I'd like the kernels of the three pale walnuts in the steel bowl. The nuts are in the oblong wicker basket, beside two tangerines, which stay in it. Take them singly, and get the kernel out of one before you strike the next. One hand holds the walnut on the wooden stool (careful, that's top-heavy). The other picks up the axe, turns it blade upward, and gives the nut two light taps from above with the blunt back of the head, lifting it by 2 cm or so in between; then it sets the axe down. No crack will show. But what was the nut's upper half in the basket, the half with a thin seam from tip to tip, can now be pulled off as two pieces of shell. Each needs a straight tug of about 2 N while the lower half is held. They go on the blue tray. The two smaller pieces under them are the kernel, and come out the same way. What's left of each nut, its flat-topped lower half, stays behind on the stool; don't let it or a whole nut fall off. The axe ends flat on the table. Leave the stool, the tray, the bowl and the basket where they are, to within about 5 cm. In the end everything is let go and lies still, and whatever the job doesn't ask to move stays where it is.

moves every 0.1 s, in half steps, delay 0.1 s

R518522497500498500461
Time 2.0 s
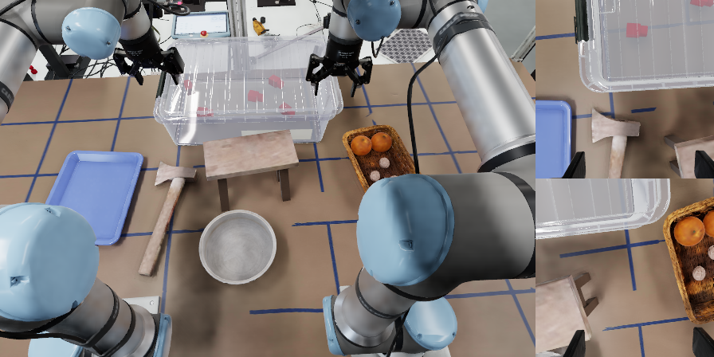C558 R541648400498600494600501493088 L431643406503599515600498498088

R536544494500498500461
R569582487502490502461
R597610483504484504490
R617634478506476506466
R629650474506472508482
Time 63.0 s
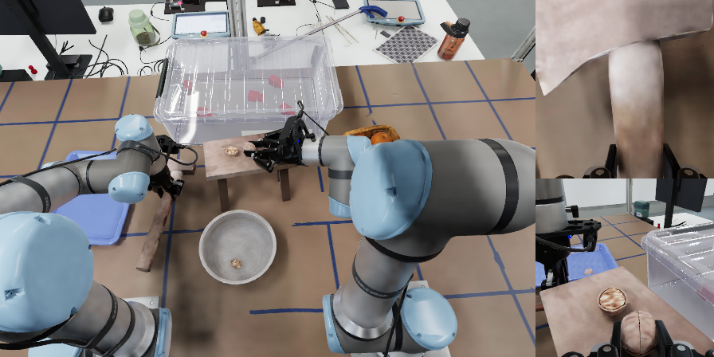C558 R485680383412536531533501594032 L423720366500600500598500481039

L500548496
L500538496
L500528496
L500518496
L500512496
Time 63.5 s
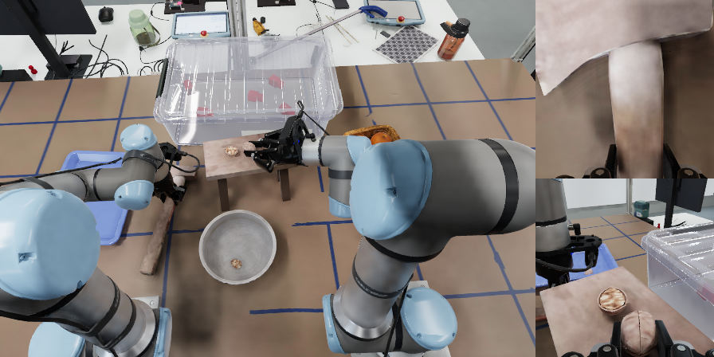C558 R485680383412536531533501594032 L422728366500600500598500481039

L500508496
L500504496
L500504498
L500502498
hold
L500502498500500500517
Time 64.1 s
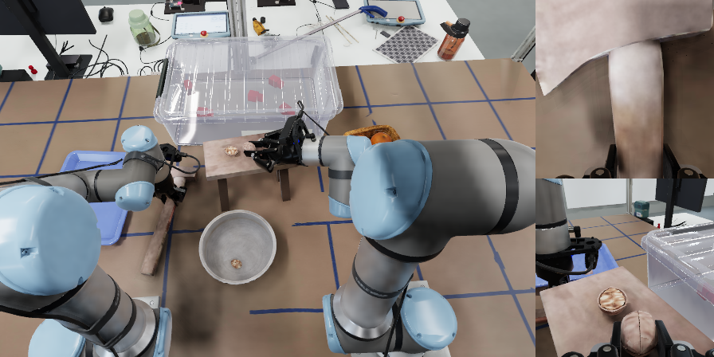C558 R485680383412536531533501594032 L422728365500600500598500481039

L500502498500500500517
L500502498500500500517
L500502496500500500517
L500468496498500500517
L500436496
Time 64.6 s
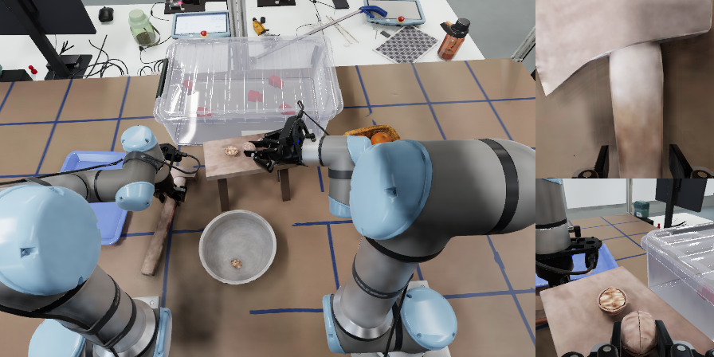C558 R485680383412536531533501594032 L422728366500600501598500481054

L504386498498500500491
L508346500500500500491
L528316505500504500491
L548300510500506500490
L577298518500510500500
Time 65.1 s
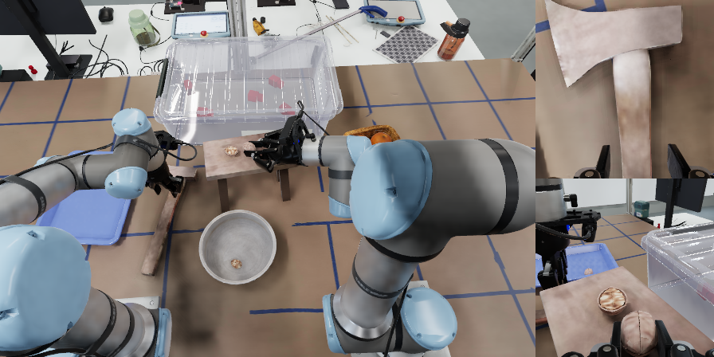C558 R485680383412536531533501594032 L423711366500600500598500481049

L603302523500512500500
L631318531500514500500
L650332536500514500500
L670354541498514500500
L684372545498514500500
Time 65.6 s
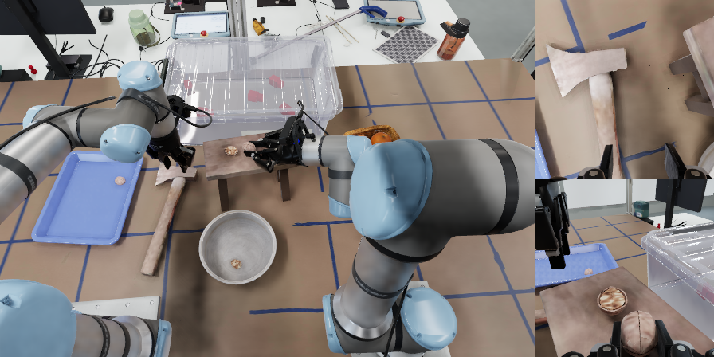C558 R485680383412536531533501594032 L439683371500600501597500475046

L692394548498512500500
L696410550498512500500
L684430545498510500500
L672446543498508500500
L645462533
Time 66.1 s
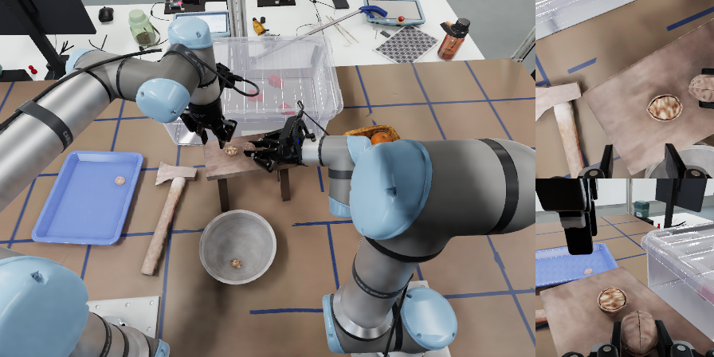C558 R485680383412536531533501594032 L467667379500600500595500468046

L621474528
L591484521
L567490515
L544496508
L526498503
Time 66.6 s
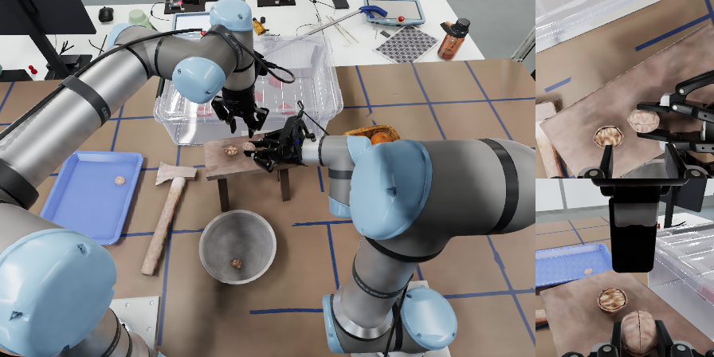C558 R485680383412536531533501594032 L484663383500600500594500467046

L514500501
L508502498
L504502498
L502502498
L502502498
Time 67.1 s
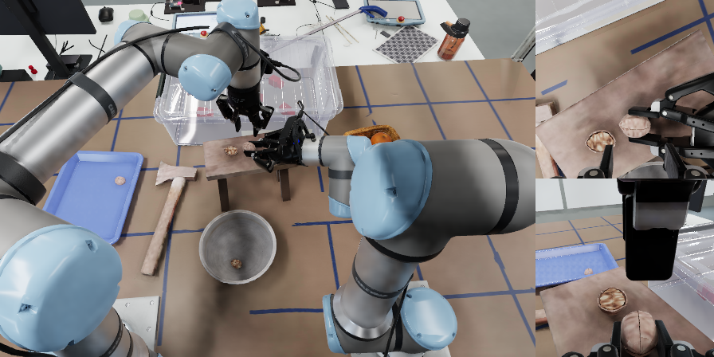C558 R485680383412536531533501594032 L486662384500600500594500467046

L502502496
L502502496
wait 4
L500528500
L498554502
L498574502
L498588502
L498580502
L498572502
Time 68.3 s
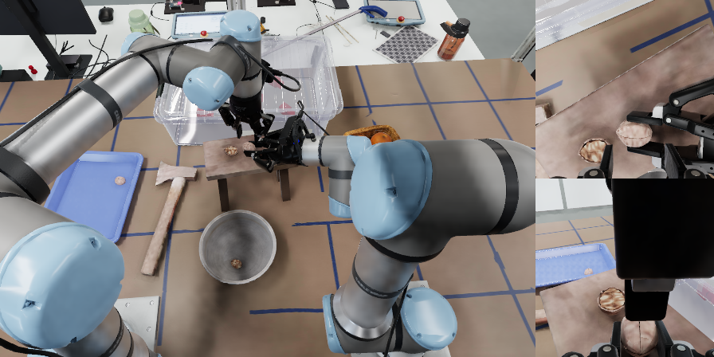C558 R485680383412536531533501594032 L486670384500600499594500467046

L498556502
L498546502
L498530502
L496518502
L496510502500502500495
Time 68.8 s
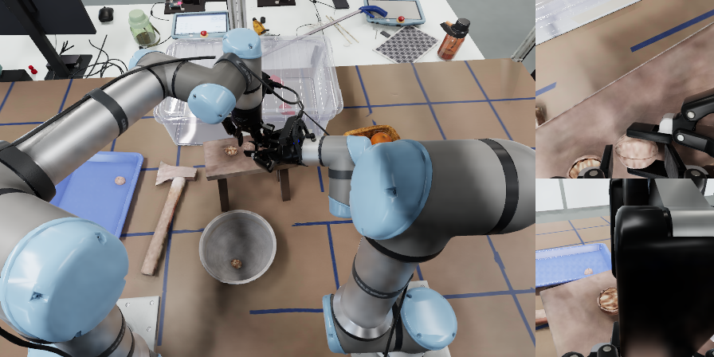C558 R485680383412536530533501594032 L486678384500600499594500467046

L496504502500502500495
L496502502500500500460
L498500502502500500460
L498500502502500500460
L498500502500500500460
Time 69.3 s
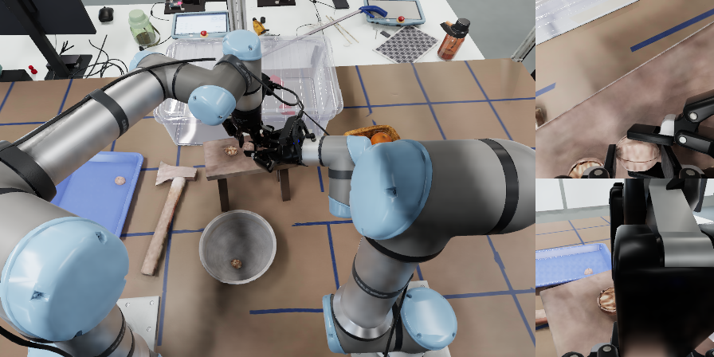C558 R485680383412536531533501594032 L486679384500600500594500466038

L500500500500500500466
L498500500500500500466
L498500500500500500466
hold
L498492500
L498484500
L498460500
L500436500
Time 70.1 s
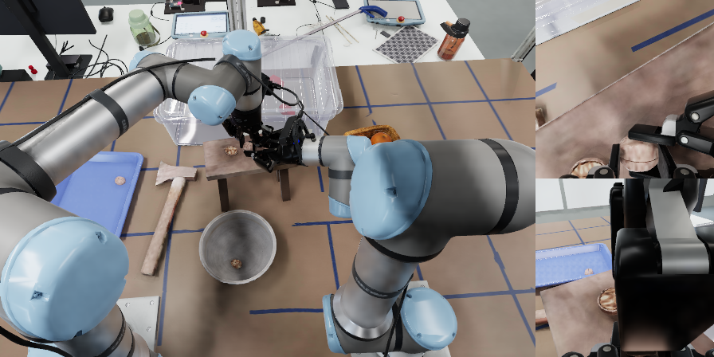C558 R485680383412536530533501594032 L486678384500600499594500466034

L486418499
L472410499
L426434492
L386458490
L347492484
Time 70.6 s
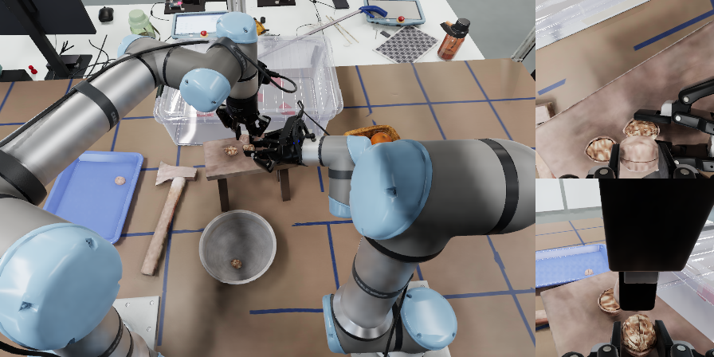C558 R485680383412536530533501594032 L483668383500600499594500466034

L319522479
L303546478
L295564478
L293576476
L293584476
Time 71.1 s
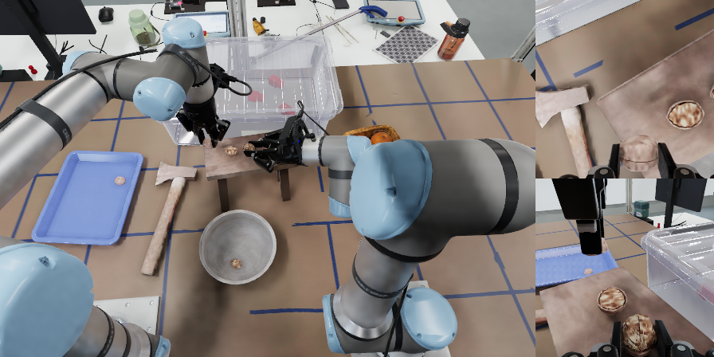C558 R485680383412536531533501594032 L457672381500600499594500466034

L295590476
L297594476
L299598476
L301602476
L303606476
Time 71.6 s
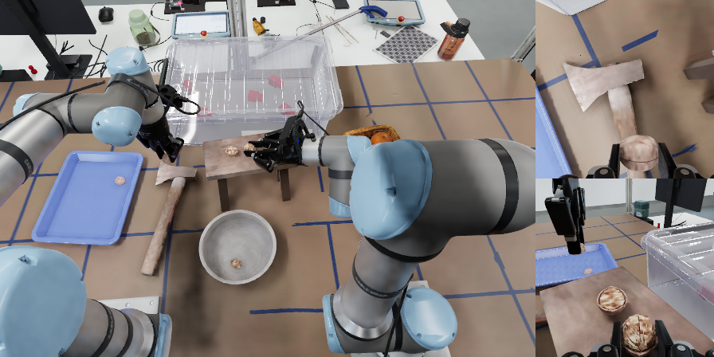C558 R485680383412536531533501594032 L426685378500600499594499466034

L303610474
L307614474
L309618474
L317624477
L325628477
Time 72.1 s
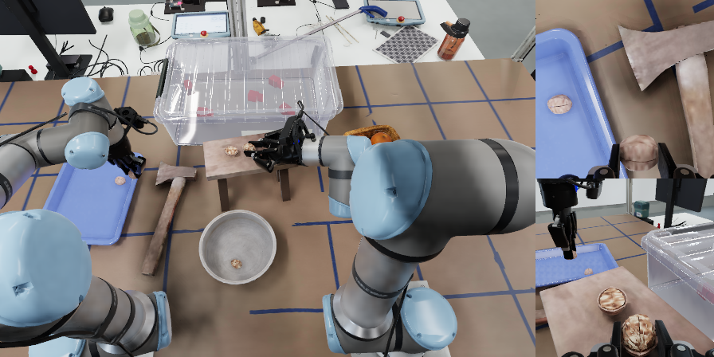C558 R485680383412536530533501594032 L397702374500600500594500466034

L351628480
L375626482
L415612486
L446600489
L470578493
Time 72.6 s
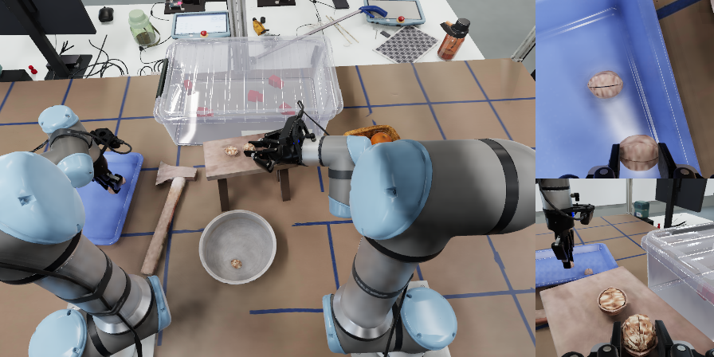C558 R485680383412536530533501594032 L377721372500600500594500466034

L484560495
L490538496
L494522498
L496512498
L496506498
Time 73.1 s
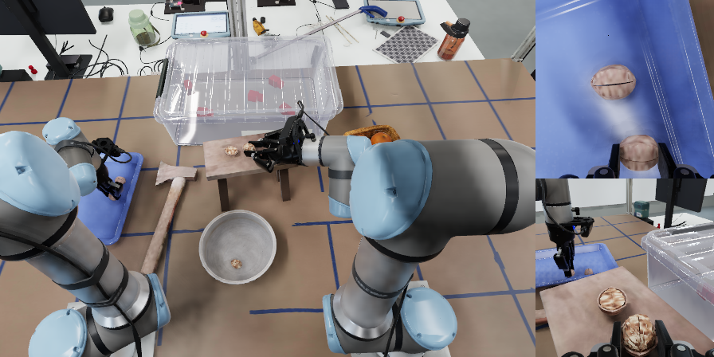C558 R485680383412536530533501594032 L374729372500600500594500466034

L496504498
L496502498
hold
hold
hold
hold
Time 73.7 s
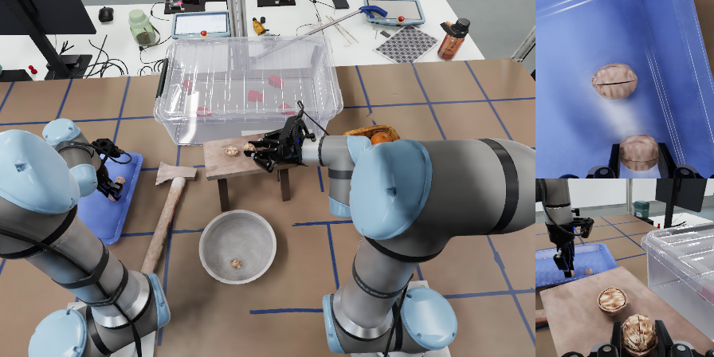C558 R485680383412536531533501594032 L374730371500600500594500466034

hold
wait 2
L502498500500500500514
L502498500500500500513
L502498500500500500513
L502498500500500500513
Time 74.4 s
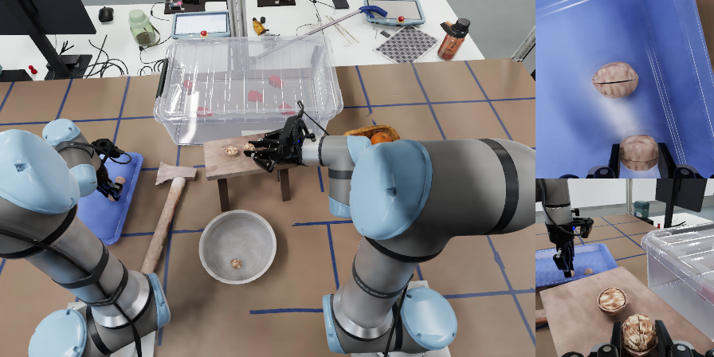C558 R485680383412536531533501594032 L374730371500600500594500466034

L502468502500500500513
L502438502
L522408505500500500485
L544386508502500500485
L584374510502500500485
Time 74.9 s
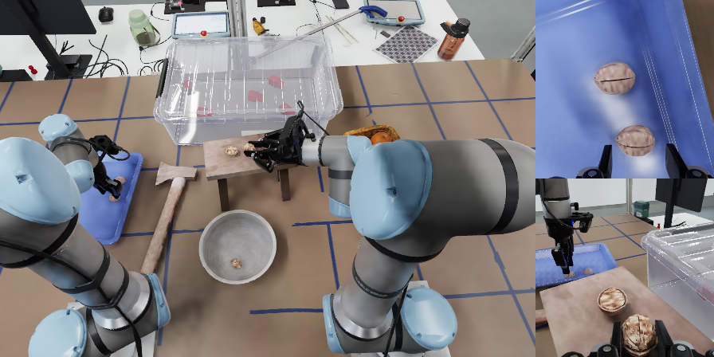C558 R485680383412536531533501594032 L374724371500600499594499466047

L617368514
L647368517500500500494
L665370518
L677374519
L683376519
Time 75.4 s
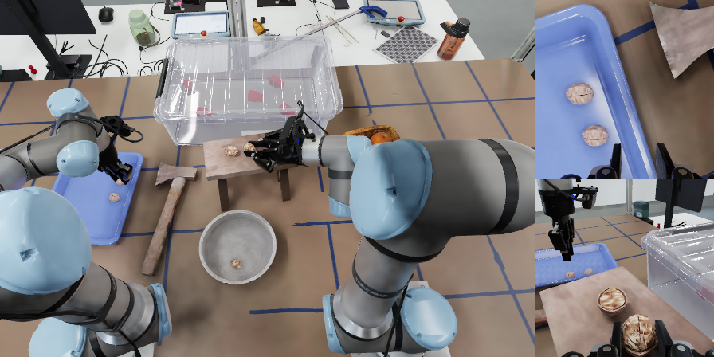C558 R485680383412536531533501594032 L392705373500600500594500466032

L689382520
L691384520
L695388520
L697392520
L699396520
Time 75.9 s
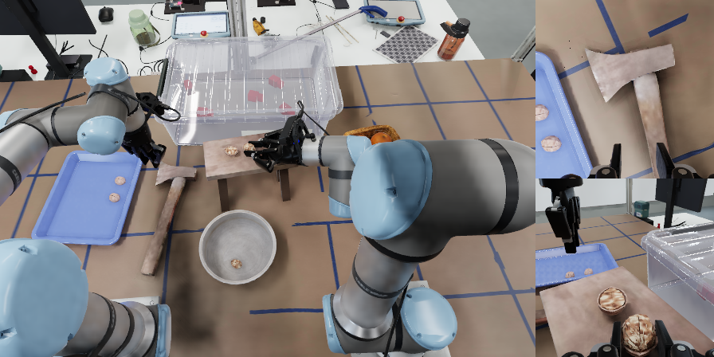C558 R485680383412536531533501594032 L420687377500600499594500466032

L699402520
L701404520
L703408520
L705414520
L707420520
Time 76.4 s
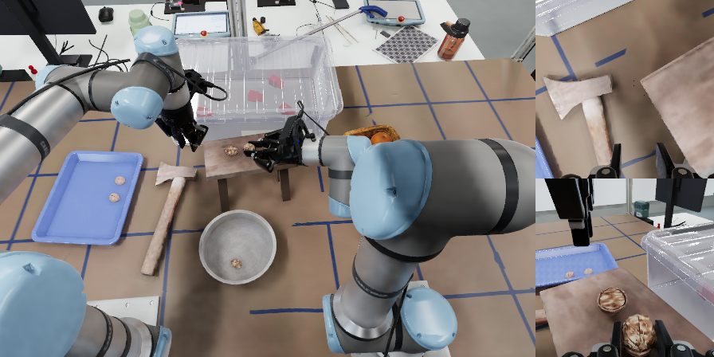C558 R485680383412536531533501594032 L449672380500600500594500466032

L697434518
L689446518
L658480514
L628510510
L586538508
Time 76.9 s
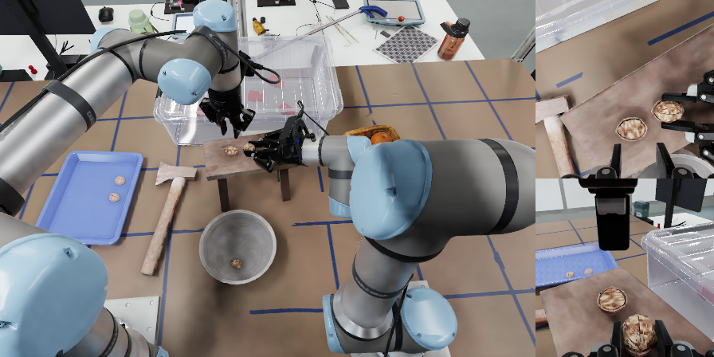C558 R485680383412536531533501594032 L477663383500600500594500466032

L554558505
L530570504
L516578501
L508572500
L506564500
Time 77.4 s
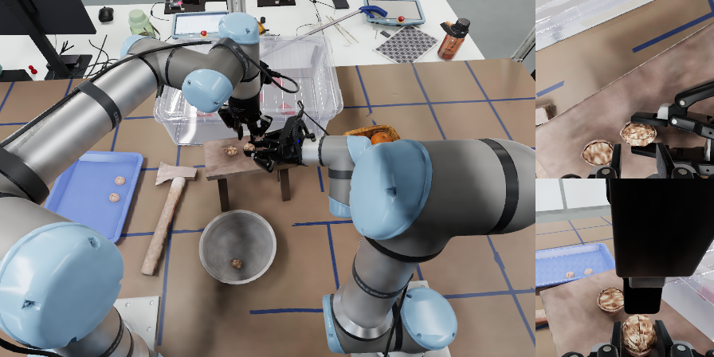C558 R485680383412536531533501594032 L485671384500600500594500466032

L504552500
L502544500
L502532500
L502522500
L502514500
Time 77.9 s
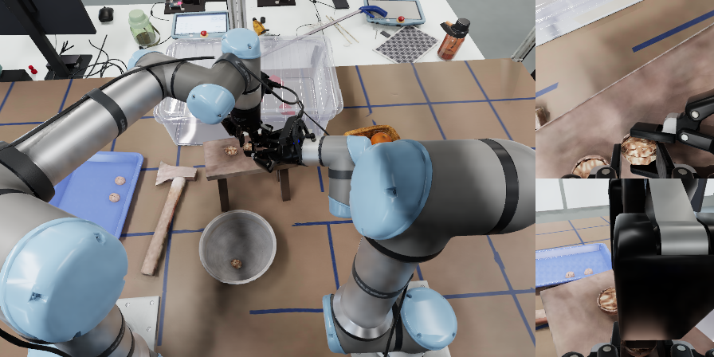C558 R485680383412536531533501594032 L486678384500600500594500466032

L502508500
L502504500
hold
L502500500500500500468
L500498498500500500468
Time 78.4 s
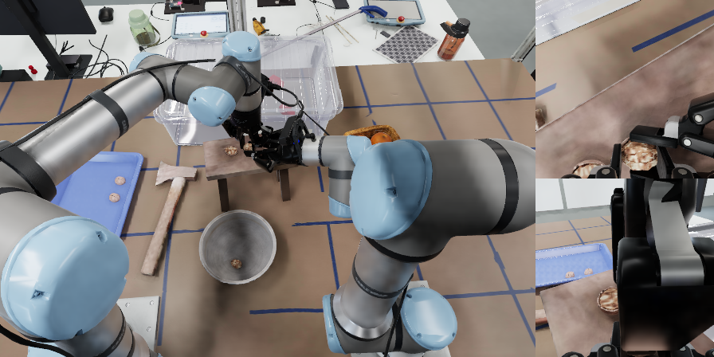C558 R485680383412536530533501594032 L486679384500600500594500466032

L500498498500500500468
hold
L498496498500500500473
L498496500500500500473
L498496500500500500473
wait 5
L498490498
L498484498
L498470498
L500454500
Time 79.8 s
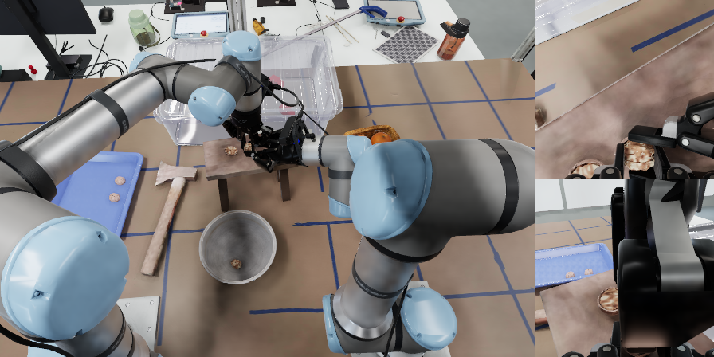C558 R485680383412536530533501594032 L486679384500600499594500466027

L500438500
L500426500
L500430500
L500436500
L498452500
